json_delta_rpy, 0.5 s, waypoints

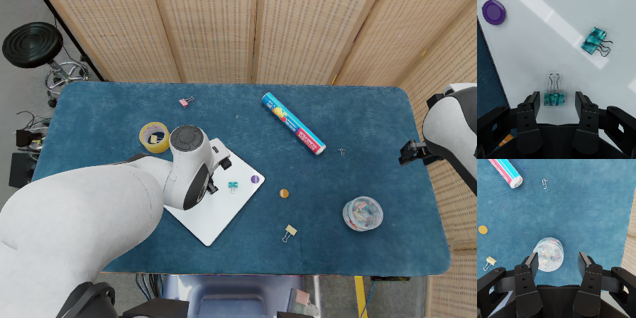R 513 -402 291, 0 0 -100, 13 -99 0, 50. L 472 132 54, 0 0 -100, -74 -67 0, 45. Camera 245 5 861, 37 3 -93, 10 -99 1

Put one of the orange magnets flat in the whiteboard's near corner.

{"right": {"position": {"x": -0.1, "y": 0.2, "z": -0.1}}, "left": {"position": {"x": 2.2, "y": -202.4, "z": 12.1}, "rotation": {"roll": 0.5, "pitch": 0.0, "yaw": 7.5}}}
